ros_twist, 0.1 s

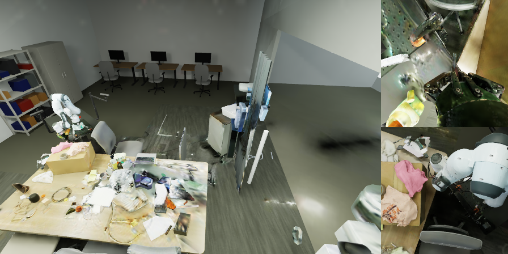R 234 190 209, -20 -2 -98, 53 84 -12, 8. Camera 523 3082 1971, -60 -56 -57, -68 73 0

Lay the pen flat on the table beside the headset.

twist: {linear: {x: 0.072, y: -0.020, z: 0.085}, angular: {x: 0.06, y: 0.00, z: 0.03}}
gripper: {position: 0.000}
